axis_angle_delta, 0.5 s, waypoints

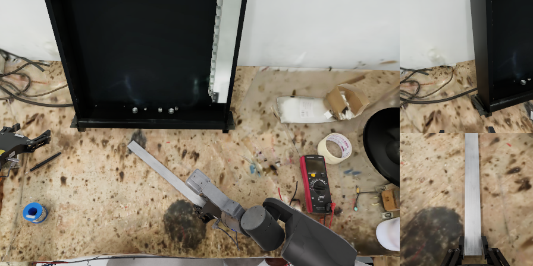R 312 -99 21, 36 38 -85, 75 -66 2, 26. L 464 330 152, 77 -21 -60, -26 -97 0, 70. Camera 137 -17 860, 42 -9 -90, -3 -100 9

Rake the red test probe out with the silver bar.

right position: -1.5 -0.1 0.1; rotation: 0.05 -0.01 -1.00 28.5; gripper: 0.0
